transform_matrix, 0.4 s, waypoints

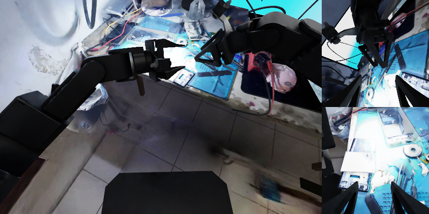R 583 -109 75, 36 68 -64, 86 -50 -5, 51. L 543 -37 98, 32 -94 -13, -57 -8 -82, 53. Base. Camera 219 23 374, 51 -1 -86, -2 -100 0
right matrix: 0.355 0.863 0.360 0.583 0.531 -0.503 0.682 -0.109 0.769 -0.051 -0.637 0.075; gripper: 0.051
left matrix: -0.761 -0.567 0.316 0.543 -0.332 -0.078 -0.940 -0.037 0.558 -0.820 -0.129 0.098; gripper: 0.053
base: 0.000 0.000 0.000

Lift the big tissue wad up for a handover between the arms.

right matrix: 0.283 0.930 0.233 0.579 0.660 -0.365 0.657 -0.118 0.696 -0.032 -0.717 0.053; gripper: 0.032
left matrix: -0.864 -0.452 0.222 0.536 -0.271 0.046 -0.961 -0.036 0.424 -0.891 -0.162 0.100; gripper: 0.048
